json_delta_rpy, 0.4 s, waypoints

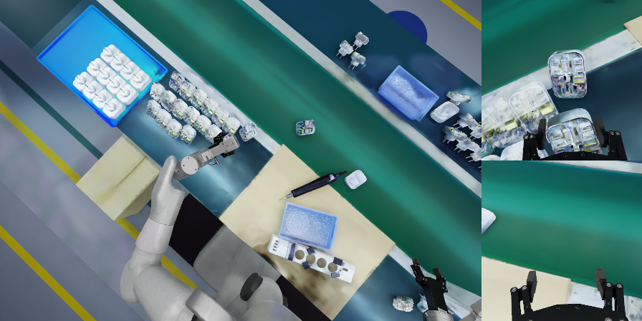R 460 -328 176, 77 23 -60, 26 -97 -3, 71. L 367 487 80, 71 -10 -69, -33 -92 -21, 60. Camera 273 351 916, 8 6 -100, 65 -76 0

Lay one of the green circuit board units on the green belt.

{"left": {"position": {"x": 25.0, "y": -49.9, "z": 24.4}, "rotation": {"roll": 0.0, "pitch": -0.4, "yaw": 1.8}, "grip": 0.27}}
